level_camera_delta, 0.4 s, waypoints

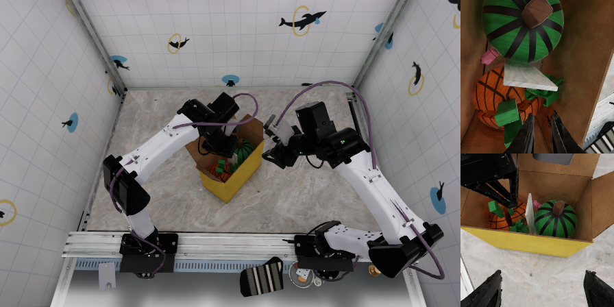R 102 654 394, -59 72 36, 53 1 85, 64. L -28 728 418, 30 95 5, 87 -25 -43, 13. Camera 946, -3 87 50, 100 3 0

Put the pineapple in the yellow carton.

R500500500500500500501 L506507493519508488501
